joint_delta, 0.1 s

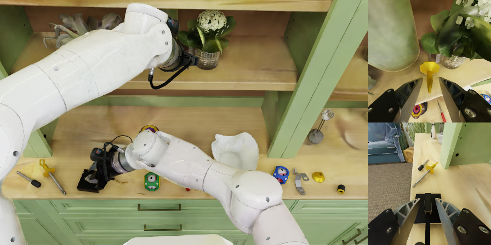R joints -22 -91 1 -50 53 22 30, 497 279 56, 13 76 -64, 99 -16 0, 35. L joints -41 -76 33 -68 -156 40 31, 650 -10 402, 67 -22 -71, -31 -95 0, 34. Camera 2 2 909, 65 -4 -76, -3 -100 2

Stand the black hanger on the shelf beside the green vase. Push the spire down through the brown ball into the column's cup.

R495484497525498493503501 L511494502511508498494499
